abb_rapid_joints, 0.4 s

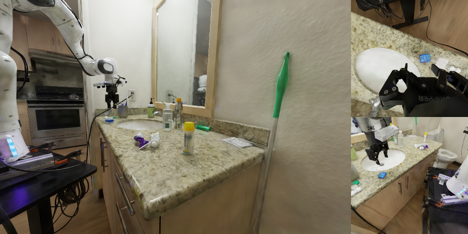R joints -5 7 6 -128 -3 132 14, 523 5 104, -5 -2 -100, 22 98 -3, 79. Camera -183 -800 200, 91 38 -15, 39 -92 3
MoveAbsJ [-5.1,6.6,6.2,-128.3,-2.8,132.1,14.2], vmax, fine, tool0;
g_MoveTo 78.5;

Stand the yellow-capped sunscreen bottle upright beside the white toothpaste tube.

MoveAbsJ [-8.1,-11.7,3.2,-137.2,-1.0,123.0,19.3], vmax, fine, tool0;
g_MoveTo 74.9;
